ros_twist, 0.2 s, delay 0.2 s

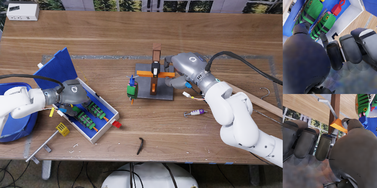R 510 -37 309, 15 29 -95, -99 7 -14, 10, tips -67 -152 223, -66 -169 224, -35 -148 128, -15 -150 123, 1 -156 118. L 476 285 99, 6 16 -99, 73 -68 -6, 32, tips -58 149 221, -57 190 221, -27 155 120, -5 155 118, 13 161 109. Camera 53 51 1195, 40 -1 -92, -1 -100 0

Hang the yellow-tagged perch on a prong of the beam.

right_twist: {linear: {x: 0.000, y: 0.000, z: 0.000}, angular: {x: 0.00, y: 0.00, z: 0.00}}
right_gripper: {position: 0.000}
right_thumb: {thumb_x: 0.000, thumb_y: 0.000, thumb_z: 0.000}
right_index: {index_x: 0.000, index_y: 0.000, index_z: 0.000}
right_middle: {middle_x: 0.000, middle_y: 0.000, middle_z: 0.000}
right_ring: {ring_x: 0.000, ring_y: 0.000, ring_z: 0.000}
right_little: {little_x: 0.000, little_y: 0.000, little_z: 0.000}
left_twist: {linear: {x: 0.000, y: 0.000, z: -0.002}, angular: {x: 0.00, y: 0.00, z: 0.00}}
left_gripper: {position: 0.034}
left_thumb: {thumb_x: 0.000, thumb_y: 0.000, thumb_z: 0.000}
left_index: {index_x: 0.000, index_y: 0.000, index_z: 0.000}
left_middle: {middle_x: 0.000, middle_y: 0.000, middle_z: 0.000}
left_ring: {ring_x: 0.000, ring_y: 0.000, ring_z: 0.000}
left_little: {little_x: 0.000, little_y: 0.000, little_z: 0.000}
